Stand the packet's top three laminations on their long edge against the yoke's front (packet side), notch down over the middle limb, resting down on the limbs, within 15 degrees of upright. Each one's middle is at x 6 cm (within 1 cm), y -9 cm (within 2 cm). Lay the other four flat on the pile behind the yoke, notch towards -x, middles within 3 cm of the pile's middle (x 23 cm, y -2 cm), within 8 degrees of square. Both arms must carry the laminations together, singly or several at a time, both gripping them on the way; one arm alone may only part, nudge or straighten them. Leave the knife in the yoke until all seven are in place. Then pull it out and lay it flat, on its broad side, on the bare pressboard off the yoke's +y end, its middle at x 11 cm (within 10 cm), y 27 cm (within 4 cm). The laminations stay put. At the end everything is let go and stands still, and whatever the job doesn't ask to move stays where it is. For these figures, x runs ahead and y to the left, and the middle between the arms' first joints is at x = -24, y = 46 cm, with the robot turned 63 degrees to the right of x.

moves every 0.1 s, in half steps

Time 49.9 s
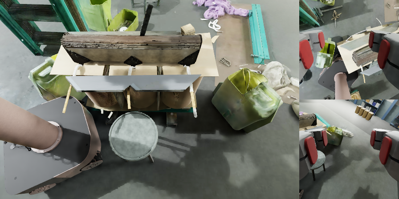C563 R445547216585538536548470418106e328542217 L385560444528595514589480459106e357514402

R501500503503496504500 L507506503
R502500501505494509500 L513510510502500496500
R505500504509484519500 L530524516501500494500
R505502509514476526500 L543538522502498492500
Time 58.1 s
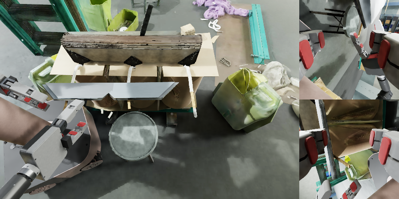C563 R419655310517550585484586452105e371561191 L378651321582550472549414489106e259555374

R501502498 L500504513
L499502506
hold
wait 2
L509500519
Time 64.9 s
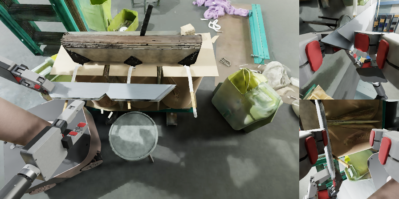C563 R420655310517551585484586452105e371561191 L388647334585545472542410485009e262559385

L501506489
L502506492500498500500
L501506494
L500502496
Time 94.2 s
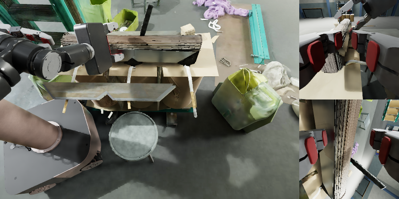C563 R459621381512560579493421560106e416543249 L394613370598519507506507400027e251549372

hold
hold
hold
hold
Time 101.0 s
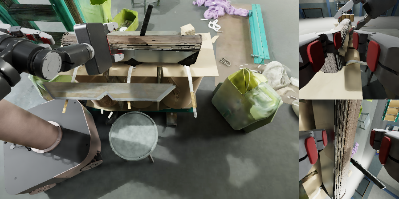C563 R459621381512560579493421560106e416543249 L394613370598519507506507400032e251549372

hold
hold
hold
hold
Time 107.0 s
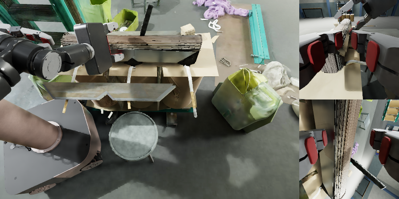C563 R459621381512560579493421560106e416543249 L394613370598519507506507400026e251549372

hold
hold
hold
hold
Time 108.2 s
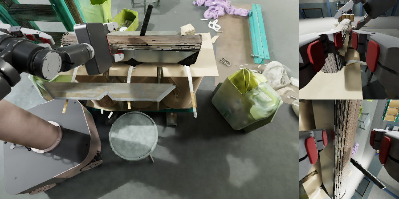C563 R459621381512560579493421560106e416543249 L394613370598519507506507400030e251549372

L500500500500500500505
hold
hold
hold
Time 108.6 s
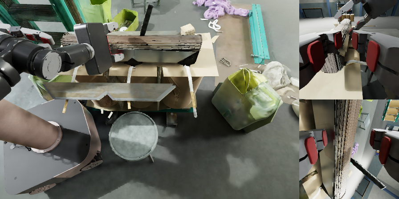C563 R459621381512560579493421560106e416543249 L394613370598519507506507400031e251549372

hold
hold
hold
hold
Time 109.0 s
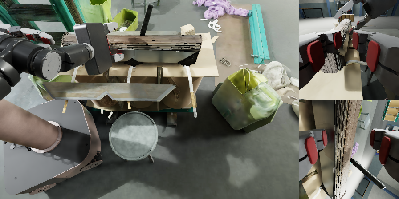C563 R459621381512560579493421560106e416543249 L394613370598519507506507400032e251549372

hold
hold
hold
hold
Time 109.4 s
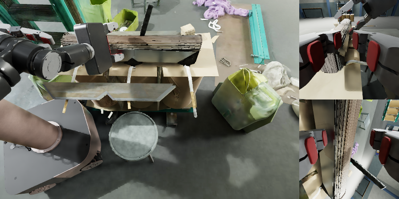C563 R459621381512560579493421560106e416543249 L394613370598519507506507400032e251549372

hold
hold
hold
L501500498500500500506
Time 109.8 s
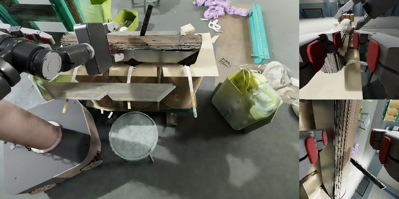C563 R459621381512560579493421560106e416543249 L394613370598519507506507400033e251549372

hold
hold
hold
hold
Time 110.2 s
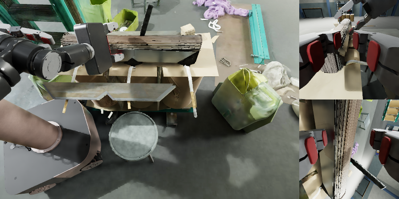C563 R459621381512560579493421560106e416543249 L394613370598519507506507400031e251549372

hold
hold
L500500500500500500506
hold
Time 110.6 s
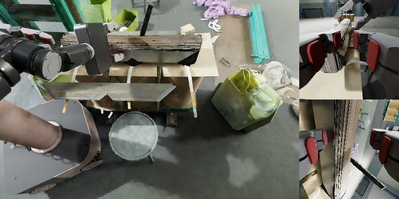C563 R459621381512560579493421560106e416543249 L394613370598519507506507400030e251549372

hold
hold
hold
hold
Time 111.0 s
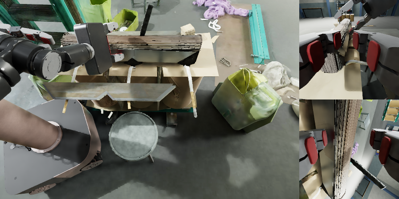C563 R459621381512560579493421560106e416543249 L394613370598519507506507400030e251549372

hold
hold
L499500502500500500505
hold
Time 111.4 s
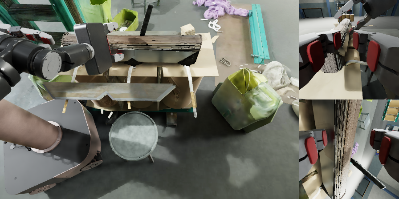C563 R459621381512560579493421560106e416543249 L394613370598519507506507400033e251549372

hold
hold
L500500500500500500506
hold
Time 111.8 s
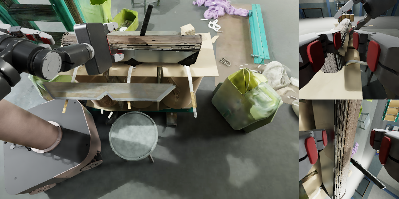C563 R459621381512560579493421560106e416543249 L394613370598519507506507400033e251549372

hold
hold
L500500500500500500505
hold
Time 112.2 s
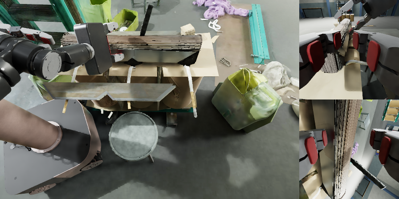C563 R459621381512560579493421560106e416543249 L394613370598519507506507400030e251549372

hold
hold
hold
hold
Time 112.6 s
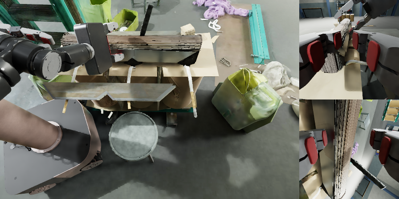C563 R459621381512560579493421560106e416543249 L394613370598519507506507400028e251549372

hold
L500500500500500500505
hold
hold
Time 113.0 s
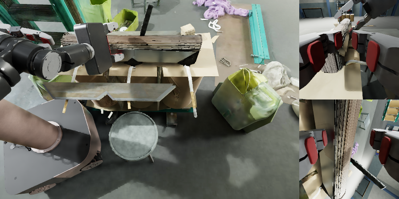C563 R459621381512560579493421560106e416543249 L394613370598519507506507400028e251549372

hold
hold
hold
hold
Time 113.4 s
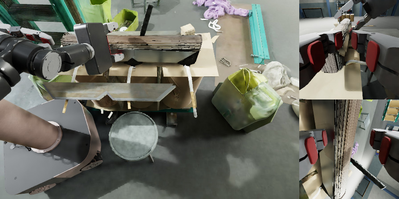C563 R459621381512560579493421560106e416543249 L394613370598519507506507400026e251549372

hold
hold
hold
hold
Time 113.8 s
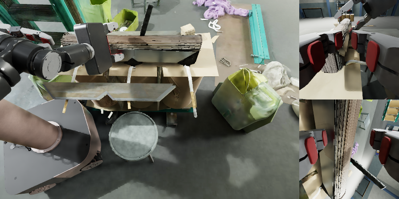C563 R459621381512560579493421560106e416543249 L394613370598519507506507400026e251549372

hold
hold
hold
hold
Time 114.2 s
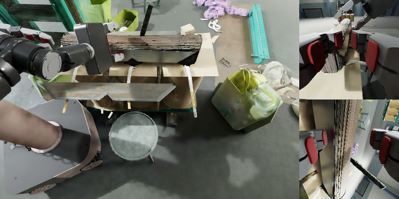C563 R459621381512560579493421560106e416543249 L394613370598519507506507400028e251549372

L500500500500500500505
hold
hold
hold
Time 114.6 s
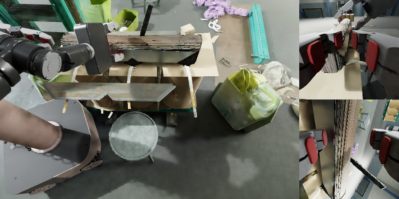C563 R459621381512560579493421560106e416543249 L394613370598519507506507400029e251549372

L500500500500500500505
L500500500
hold
hold
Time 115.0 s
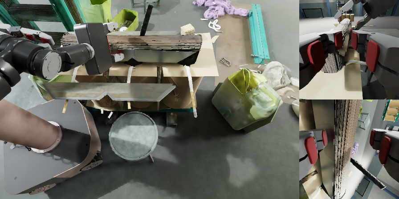C563 R459621381512560579493421560106e416543249 L394613370598519507506507400026e251549372

L500500500500500500505
hold
hold
hold
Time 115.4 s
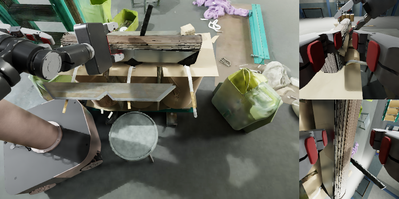C563 R459621381512560579493421560106e416543249 L394613370598519507506507400031e251549372

hold
hold
hold
L500500500500500500505
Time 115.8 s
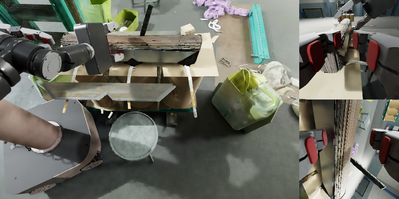C563 R459621381512560579493421560106e416543249 L394613370598519507506507400032e251549372

hold
hold
hold
L500500500498500499505
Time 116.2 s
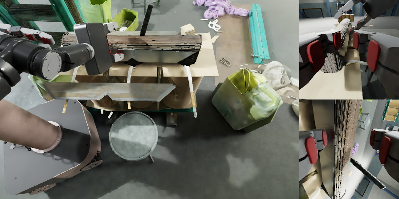C563 R459621381512560579493421560106e416543249 L394613370598519507506507400033e251549372

hold
hold
hold
L500500500500500500505
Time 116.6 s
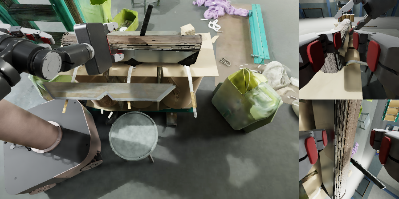C563 R459621381512560579493421560106e416543249 L394613370598519507506506400032e251549373

hold
hold
hold
L500500500500500500505
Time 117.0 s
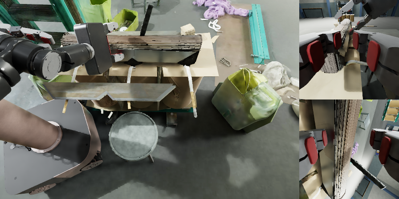C563 R459621381512560579493421560106e416543249 L394613370598519507506506400032e251549373

hold
hold
hold
L502500501500500500505
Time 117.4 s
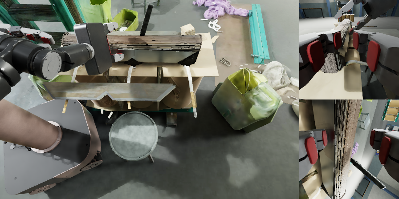C563 R459621381512560579493421560106e416543249 L394613370598519507506506400032e251549373

hold
hold
L500500500500500500505
hold
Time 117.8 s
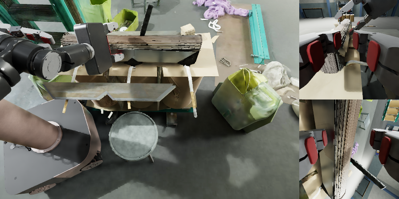C563 R459621381512560579493421560106e416543249 L394613370598519507506506400030e251549373

hold
hold
L500500500500500500506
hold
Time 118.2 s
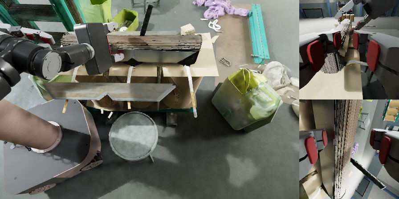C563 R459621381512560579493421560106e416543249 L394613370598519507506506400030e251549373

hold
hold
hold
hold
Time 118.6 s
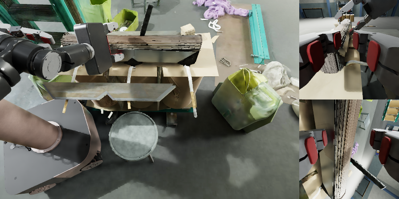C563 R459621381512560579493421560106e416543249 L394613370598519507506506400030e251549373

hold
hold
hold
hold
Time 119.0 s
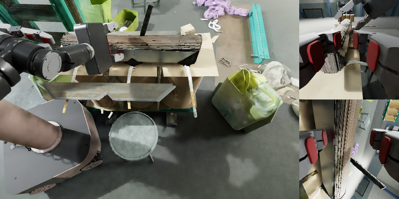C563 R459621381512560579493421560106e416543249 L394613370598519507506506400029e251549373

hold
hold
hold
hold
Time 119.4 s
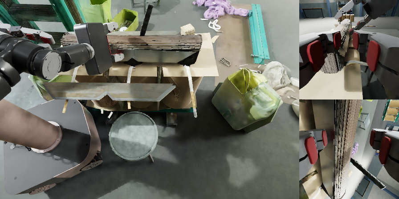C563 R459621381512560579493421560106e416543249 L394613370598519507506506400030e251549373

hold
hold
hold
hold
